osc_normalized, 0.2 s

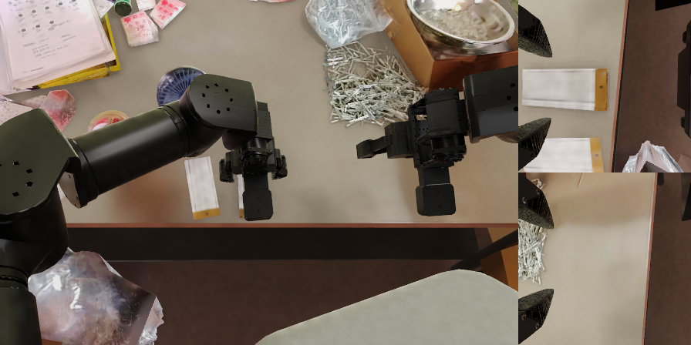R 510 -218 121, 34 0 -94, 0 100 0, 77. L 507 48 52, 14 0 -99, 0 100 0, 78. Camera 135 64 815, 45 -3 -89, -8 -100 0

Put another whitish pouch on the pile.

[0.000, 0.000, 0.000, 0.000, 0.000, 0.000, -0.68, 0.034, 0.334, 0.004, -0.001, 0.043, 0.083, -0.68]
